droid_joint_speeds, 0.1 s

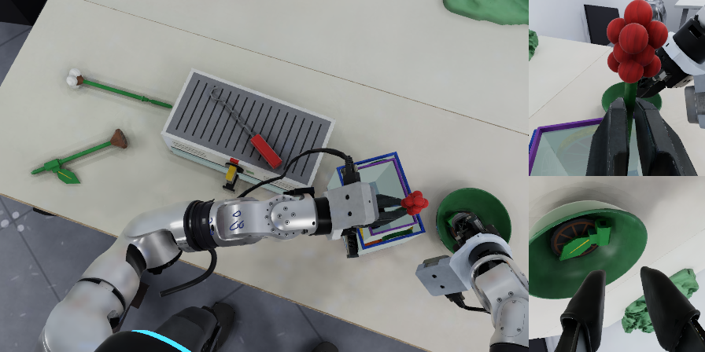R joints -76 -75 75 27 -40 -35 18, 380 -246 81, 54 17 -82, 34 85 40, 26. L joints -62 18 -43 0 -42 31 2, 335 -135 172, 54 -83 -14, -84 -54 -6, 7. Camera 135 -28 827, 24 11 -96, 44 -90 0

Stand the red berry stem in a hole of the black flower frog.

[0.00, 0.00, 0.00, 0.00, 0.00, 0.00, 0.00, 0.67, 0.02, 0.01, 0.01, -0.09, -0.01, 0.02, 0.01, 1.00]
